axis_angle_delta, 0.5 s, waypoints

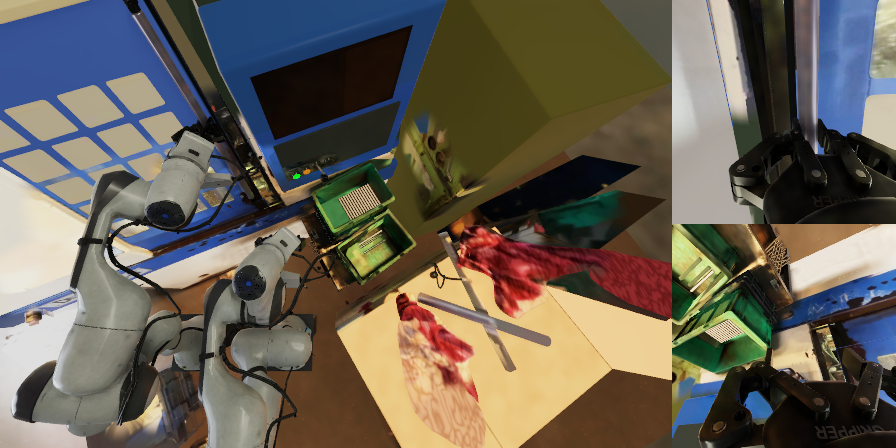R 347 -245 400, 49 -2 -87, 2 100 -1, 88. L 631 -46 621, 93 8 -35, -9 100 -2, 25. Camera 157 -420 1206, 28 0 -96, 0 -100 0

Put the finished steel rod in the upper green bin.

right position: -1.4 1.9 2.1; rotation: -0.53 0.03 -0.85 13.7; gripper: 7.4
left position: -3.4 9.0 0.6; rotation: 0.90 -0.34 0.28 0.9; gripper: 0.0
